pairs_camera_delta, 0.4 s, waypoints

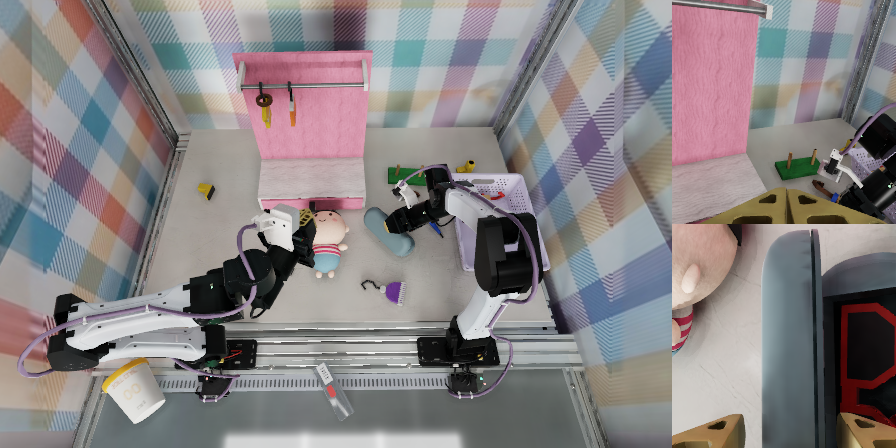R 155 4 996, -67 30 68, 64 -22 73, 35. L -55 -17 680, 43 -77 47, 89 28 -35, 0. Camera 954, -1 -50 -87

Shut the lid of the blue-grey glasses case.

R: position x=+0 y=-1 z=+0 rotation rx=+0.5 ry=+0.0 rz=-0.1 grip=+21 | L: position x=+0 y=+0 z=+0 rotation rx=+0.0 ry=+0.1 rz=+0.0
